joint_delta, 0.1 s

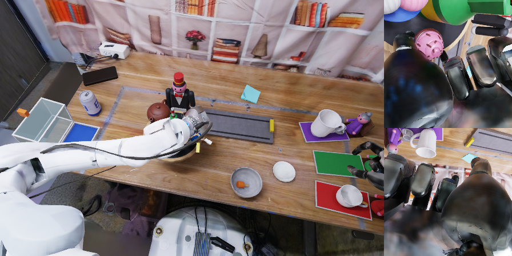R joints -117 -38 54 -136 -10 4 14, 391 -372 270, 43 64 -63, -90 35 -26, 35, tips 42 -145 239, 43 -189 238, 36 -145 142, 59 -145 137, 72 -151 118. L joints 11 61 70 -140 65 18 -59, 464 104 160, 20 41 -89, 90 -44 0, 49, tips -48 145 226, -48 207 224, -21 160 127, 2 159 126, 18 171 111. Camera 30 28 884, 54 9 -84, 16 -99 0

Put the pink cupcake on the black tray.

R500500500500500500500501t500500500i500500500 L504503502498508503503502t500500500i500500500
